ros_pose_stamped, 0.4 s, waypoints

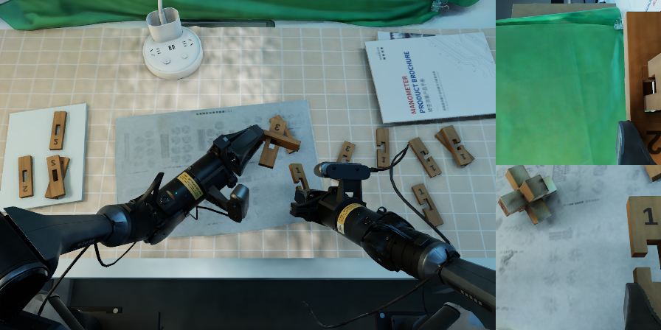R 242 -106 79, 54 43 -72, 18 -90 -40, 24. L 307 -6 187, 69 -72 -6, -5 4 -100, 25. Camera -21 -4 855, 38 1 -92, 2 -100 0
right_pose: {position: {x: 0.2423, y: -0.1056, z: 0.0788}, orientation: {x: -0.928, y: -0.026, z: -0.295, w: 0.226}}
right_gripper: {position: 0.0243}
left_pose: {position: {x: 0.3067, y: -0.0061, z: 0.1865}, orientation: {x: -0.272, y: 0.674, z: -0.639, w: 0.252}}
left_gripper: {position: 0.0245}

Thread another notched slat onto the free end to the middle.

right_pose: {position: {x: 0.2412, y: -0.1143, z: 0.1105}, orientation: {x: -0.887, y: 0.278, z: -0.201, w: 0.309}}
right_gripper: {position: 0.0000}
left_pose: {position: {x: 0.3067, y: -0.0061, z: 0.1866}, orientation: {x: -0.272, y: 0.674, z: -0.639, w: 0.252}}
left_gripper: {position: 0.0002}
